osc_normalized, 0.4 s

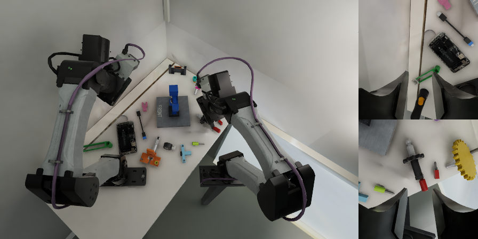R 205 -149 122, 51 14 -85, 44 -89 11, 38. L 216 204 244, 50 -5 -86, -56 -78 -28, 36. Camera -192 -8 837, 47 -2 -88, -2 -100 1

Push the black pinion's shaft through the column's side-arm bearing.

[-0.009, -0.017, -0.195, -0.079, 0.081, 0.196, 0.11, 0.000, 0.000, 0.000, 0.000, 0.000, 0.000, 0.19]
